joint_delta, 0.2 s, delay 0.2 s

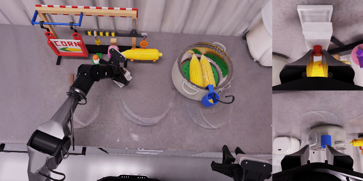R joints -29 31 -35 26 49 -30, 198 -327 172, 81 -10 -57, 12 99 0, 36. L joints -18 130 -117 -21 47 33, 543 60 75, 49 -42 -76, 66 75 1, 15. Camera 139 0 772, 40 -1 -91, 3 -100 2

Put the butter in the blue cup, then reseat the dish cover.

R500500500500500500499 L501498510492497510485
